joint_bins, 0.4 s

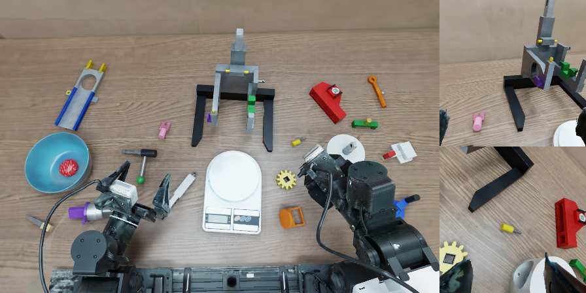R joints 16 39 28 -27 1 -34, 249 -190 173, 75 19 -63, 54 -72 43, 46. L joints -4 1 1 -3 17 -3, 232 187 198, 94 -35 -6, -34 -94 7, 90. Camera 65 26 792, 35 0 -94, -3 -100 -1

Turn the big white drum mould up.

127 196 181 77 161 75 127 128 128 128 128 128 128 255
